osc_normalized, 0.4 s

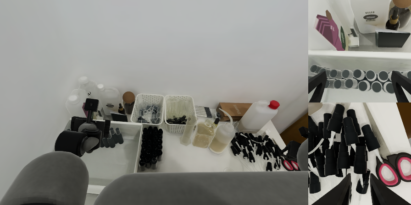R 342 -521 64, 37 3 -93, -40 -90 -19, 26. L 433 294 176, 74 15 -66, 1 -98 -21, 89. Base. Camera 63 57 696, 69 -2 -73, -1 -100 1

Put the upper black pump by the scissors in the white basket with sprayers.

[0.005, -0.009, 0.001, -0.010, 0.005, 0.005, 0.41, 0.000, 0.000, 0.000, 0.000, 0.000, 0.000, -0.97, 0.000, 0.000, 0.000]
